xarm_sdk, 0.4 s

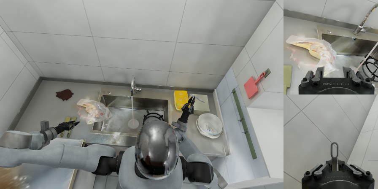R 502 -288 517, 75 -31 59, -62 -64 46, 14. L 298 539 391, 71 -37 -60, -20 -92 33, 45. Camera -149 42 1443, 57 3 -82, 8 -100 2
right.set_servo_cartesian([502.2, -287.7, 517.3, 38.0, -41.9, 108.1])
right.set_gripper_position(120)
left.set_servo_cartesian([297.5, 538.6, 390.5, 151.6, -46.7, 9.2])
left.set_gripper_position(378)

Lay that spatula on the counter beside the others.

right.set_servo_cartesian([480.8, -227.5, 517.2, 41.5, -31.0, 112.5])
right.set_gripper_position(0)
left.set_servo_cartesian([302.2, 497.3, 409.8, 143.7, -47.2, 12.1])
left.set_gripper_position(381)
